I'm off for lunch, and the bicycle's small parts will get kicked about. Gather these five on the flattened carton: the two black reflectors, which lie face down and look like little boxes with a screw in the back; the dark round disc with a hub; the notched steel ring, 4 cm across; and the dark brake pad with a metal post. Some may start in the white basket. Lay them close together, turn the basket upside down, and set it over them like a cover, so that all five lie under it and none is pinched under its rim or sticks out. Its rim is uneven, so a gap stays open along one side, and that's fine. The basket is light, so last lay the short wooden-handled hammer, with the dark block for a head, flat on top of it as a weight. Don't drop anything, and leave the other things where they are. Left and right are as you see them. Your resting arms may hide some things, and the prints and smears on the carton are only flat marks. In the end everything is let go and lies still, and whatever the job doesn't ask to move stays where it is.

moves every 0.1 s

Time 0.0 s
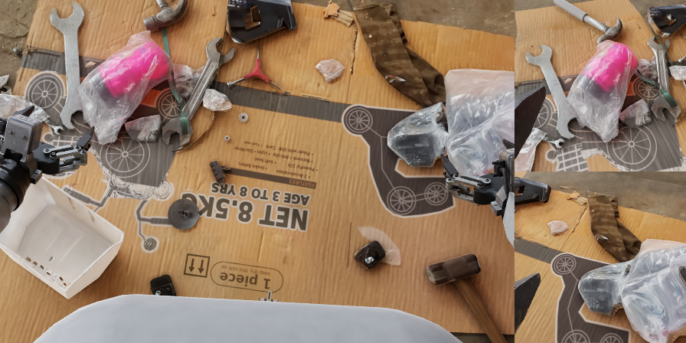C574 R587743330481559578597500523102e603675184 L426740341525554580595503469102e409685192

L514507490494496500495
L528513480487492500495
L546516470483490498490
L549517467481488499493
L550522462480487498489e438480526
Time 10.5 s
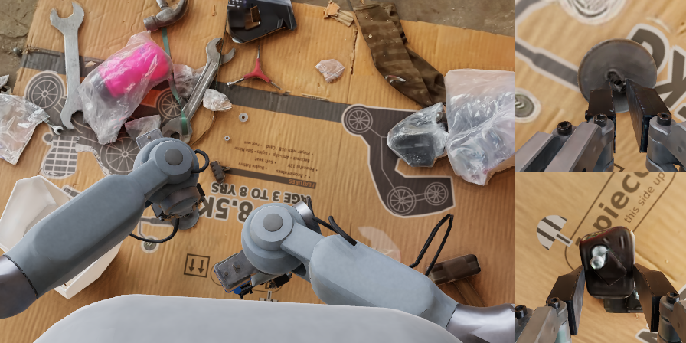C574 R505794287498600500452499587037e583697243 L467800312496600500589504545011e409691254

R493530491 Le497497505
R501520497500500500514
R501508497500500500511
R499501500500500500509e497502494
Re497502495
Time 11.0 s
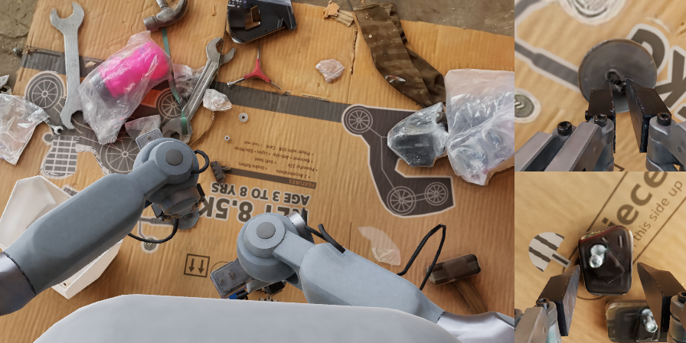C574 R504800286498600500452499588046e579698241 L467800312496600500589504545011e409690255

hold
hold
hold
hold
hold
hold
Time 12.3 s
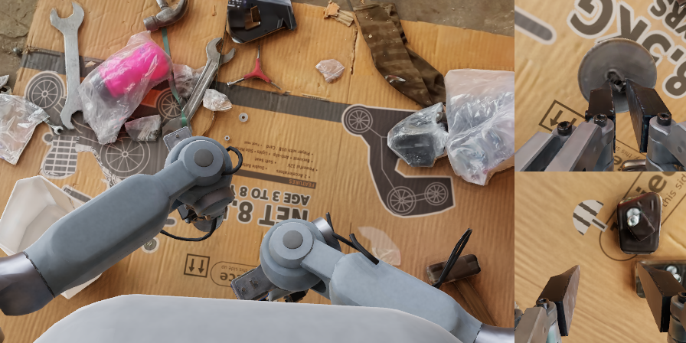C574 R515791281499600500452499588047e591694236 L483790309496600500589504546011e414693256

R550497468500502501505e542482460 L548514493
R552502467500502501507e540478457 L522527495
R553502467 L509531498
R546501473499501500500 L497521499499500501514e504499508
R538500477 L497507499499500501510e498496509
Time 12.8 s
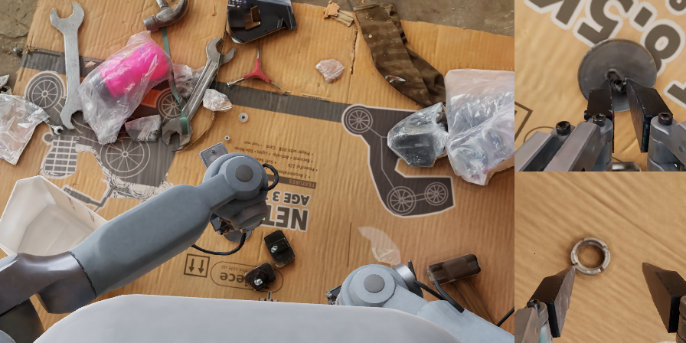C574 R541792266498600500454500589054e610683220 L492800306496600499589504545016e424696258

R518499488e511488483 L498500503500500501508
R505499495e502497490
R496499500
R498499500
R498499500
R498499500
R498500500
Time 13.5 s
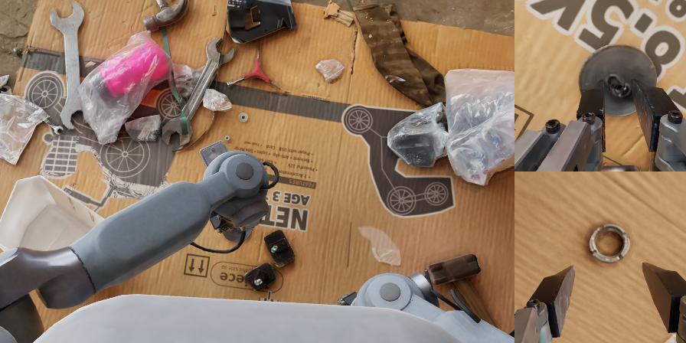C574 R544792263498600500454500589054e612680216 L492800307495600499589505545020e424695259

hold
hold
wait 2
R497510499500501500500 L499486502
R495520498 L498473504
R497526498 L495470524502500499506
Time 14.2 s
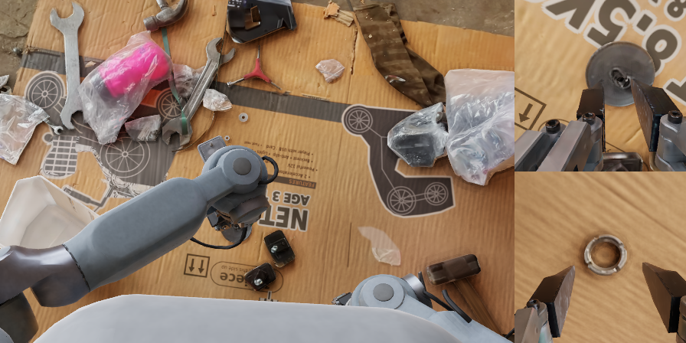C574 R542796263498600500455499589054e610682216 L491794308495600498589505545021e423694261

R500527497 L490475540502499499506
R501517498500500499460e491507494 L482488554501498500512
R502506500500500500460e495503493 L478499560501498500509e505486533
R501501499500501500460 L479504552501497501510e505486530
R502501500500501500463 L480503543501498501506
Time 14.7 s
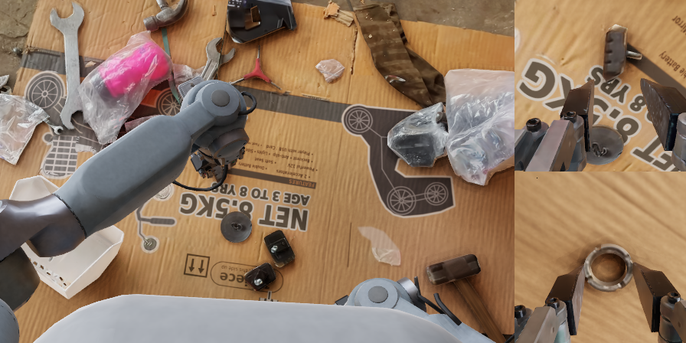C574 R542802263498600500455499589038e607685214 L484790332496600500588504547036e423689272

R500501500500500500463 L491503521
R501501500500500500463 L495501508
R501501499
R501500500
R500500500
hold
R497483502 L499510500500499500500
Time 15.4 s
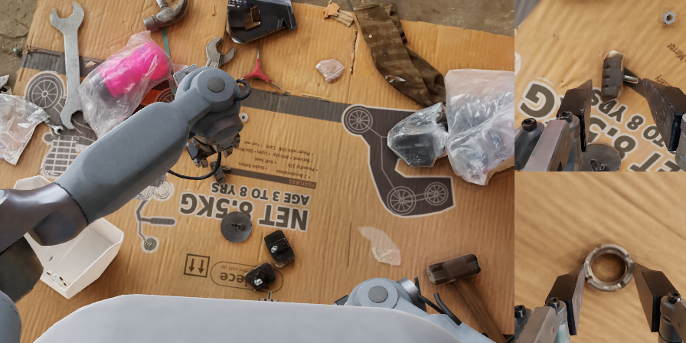C574 R542801263498600499456500590038e606685215 L482791336496600500588504547038e425688275

R494467505 L498521500500498500500
R473467522501487501490 L496527498499498501500
R455476538502475501490 L495528496499497501500
R441486549503470501490 L495517497499498501462
R441494550502470501490 L495507497499499501462
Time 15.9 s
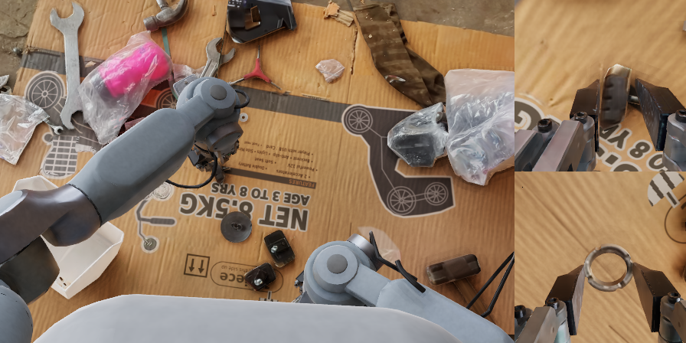C574 R524790276497600500428498569038e599690230 L482801336496600499586504550022e429689275

R442498551501470500490 L498502498500500501474
R444499552502469500490 L500501499500500500484
R456508542502475500490 L500501499500501500484e497496504
R470517532501482499490e468497543 L500501499500500500484e496496505
R487526517500491498490e479497528
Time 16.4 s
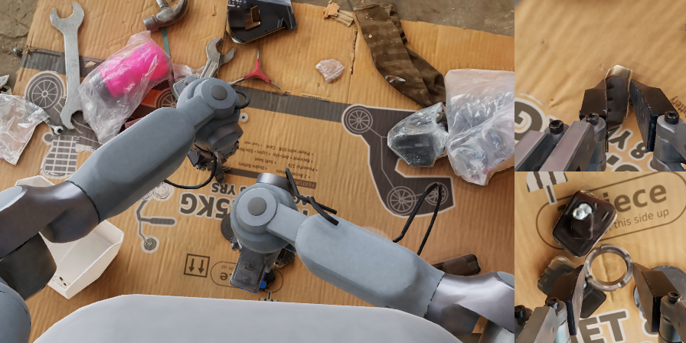C574 R500794296496600500406496533038e580695254 L482801336496600499586504550018e428688276

R496529511501498498490
R502520502500500499514
R501507500500500500510
R500501500500500500508
Re501498505
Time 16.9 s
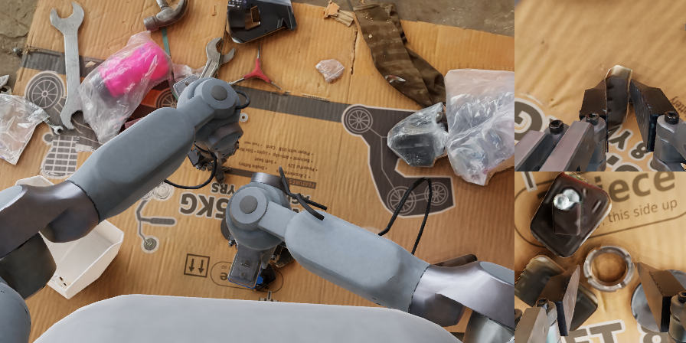C574 R500801297497600500405497532047e576695257 L482801336495600499586504550018e428688277

Re501498505
R501499502
hold
hold
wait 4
R503483500
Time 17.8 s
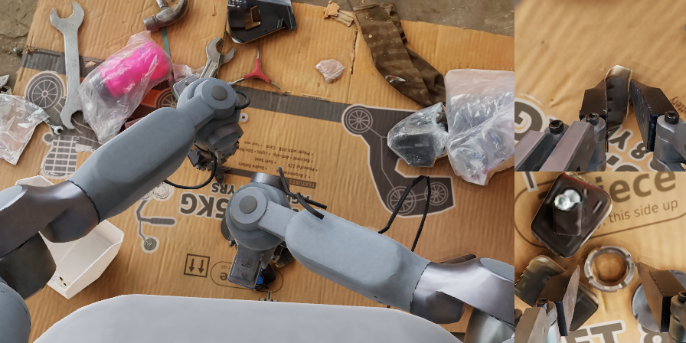C574 R500800297497600500405497532047e578694257 L482801336495600499586504550018e428688276

R507466499
R521467499500515500500 L501486497
R534476497500529500500 L503471496
R552490490499537500500e543491471 L520469484500506499490
R558496488499540501500e546488467 L536475471500512499490
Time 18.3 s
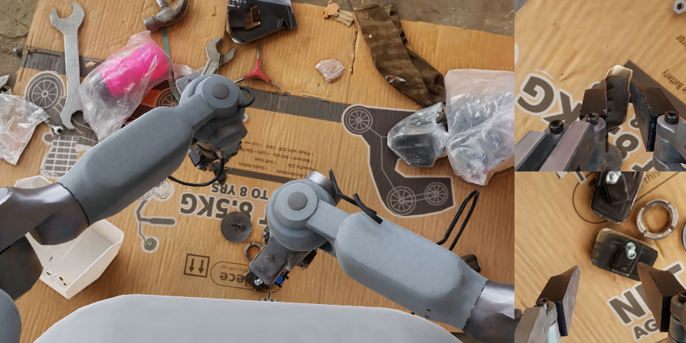C574 R518789295498600500428498569047e593690248 L485792332495600499588505547018e425687275

R564499490499540499500 L545489458500516499490
R562498489499541500500 L547499456500516499490
R561498489499541500500 L536511464499512499490e512504499
R564499488499541500500 L524519475500508500490e512502502
R563499489499541500500 L507524490500503501490
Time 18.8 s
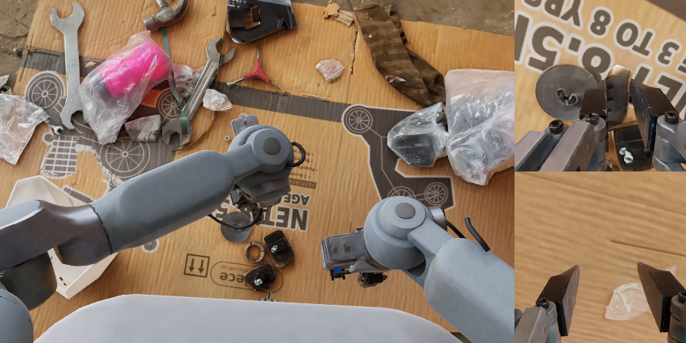C574 R551788289498600500494500600047e607684225 L502796315496600500596504528018e429690273

R565500489498541499500e506493445 L503526496
R565500490499541499500e480508432 L497517499500500501514
R564500488499543500500 L497507498500500501510
R566501484498544500500 L500501500500500500508
R568501485498544500500e425528458
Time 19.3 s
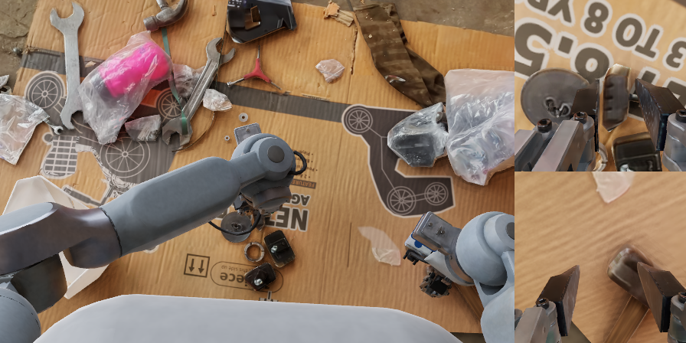C574 R583788283499600499562501578047e594689198 L502801314496600500596504527027e432691273

R561501486498540500500e429526480
R553501488499536500500 Le499496507
R530500494500521500500 Le498495507
R509500498500507501500 L497500503
hold
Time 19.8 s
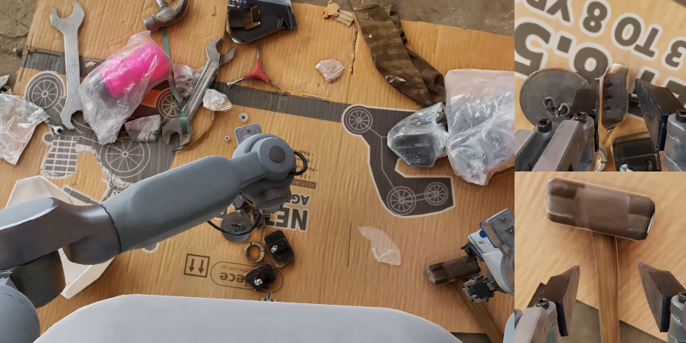C574 R600788279499600499587502549047e574696195 L502801314496600500596504527027e432690275

hold
hold
hold
hold
hold
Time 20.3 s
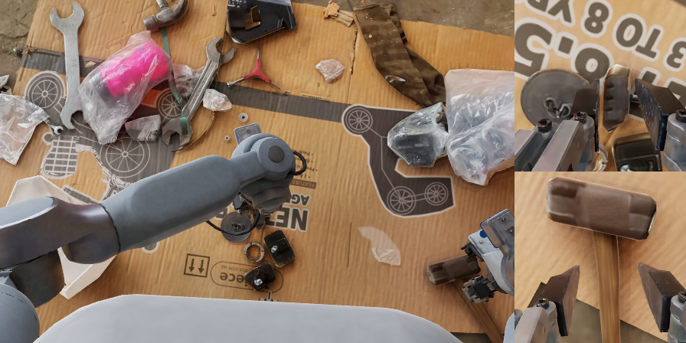C574 R600788278499600498587502549047e574696195 L502801314496600500596504527027e431689275

hold
L497483500
L494466500
L488461502500514498500
L483466501499526496500
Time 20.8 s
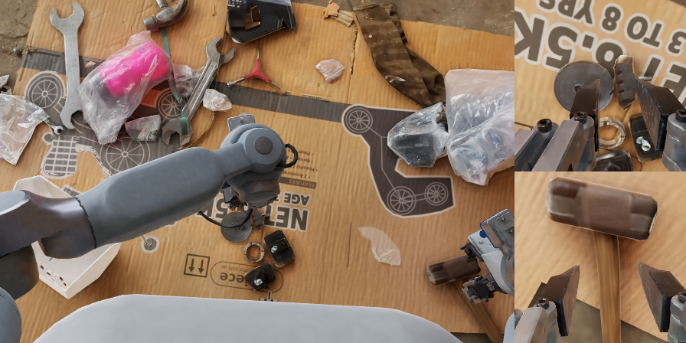C574 R600788278498600498587502549047e574696195 L497790314496600499599504515027e423685277

L468474501498533496500
L464478500497537496500
L461482500497536497500e461453527
L463483500497535497500e472419556
L457483503498537498500
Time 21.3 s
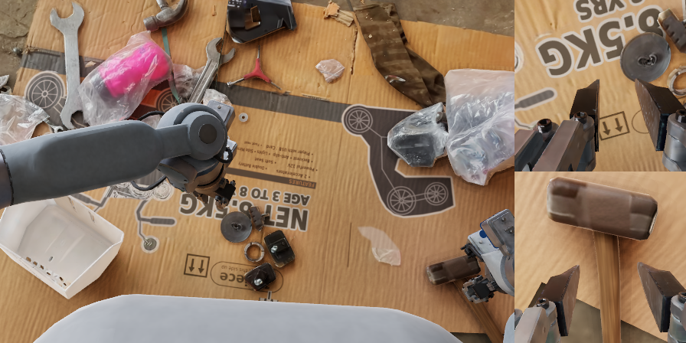C574 R600788278498600498587502549047e574696195 L481781314503600493589494455027e406661291

L448482503499540499500e505393561
L439481501498542500500e508408541
L439480500497543500500
L444481499497541499500
L450483497496539498500
